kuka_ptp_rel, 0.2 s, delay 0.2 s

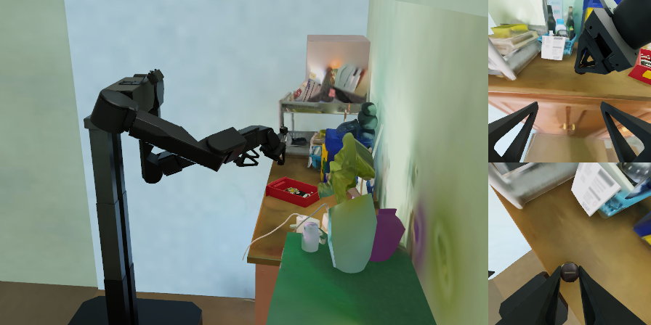R joints -64 -10 73 -53 -55 -8 55, 554 207 53, 38 45 -81, 78 -63 2, 27. L joints -1 -4 3 112 6 1 -42, 450 235 41, 94 2 -35, 3 -100 2, 99. Camera 605 -1768 761, -10 93 -34, 99 10 0

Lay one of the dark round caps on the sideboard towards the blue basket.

R: PTP_REL {A1 0.34, A2 -0.19, A3 0.20, A4 0.77, A5 0.15, A6 0.36, A7 -0.72}
R: GRIP(16.7)
